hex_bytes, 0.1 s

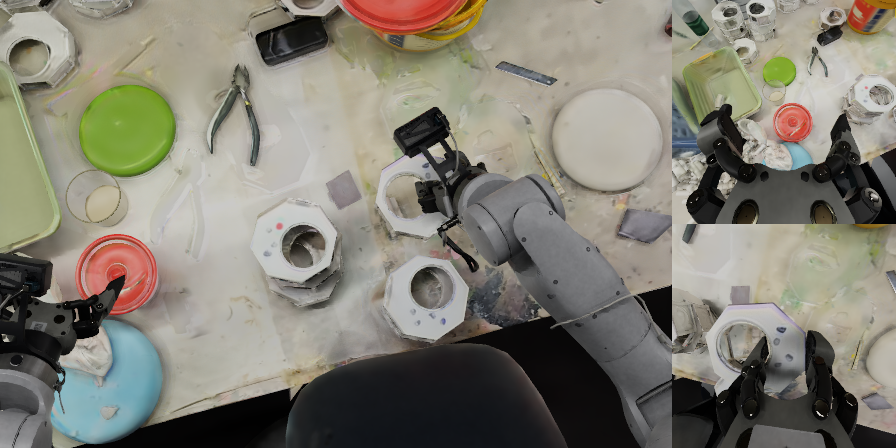R 144 1170 271, -27 87 40, 85 2 52, 50. L -331 1036 125, 10 54 83, 99 3 -13, 121. Camera 1286, 0 99 17, 100 0 0

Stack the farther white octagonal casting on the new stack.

78B7737BF8B98046CEEDA800800800800800800000
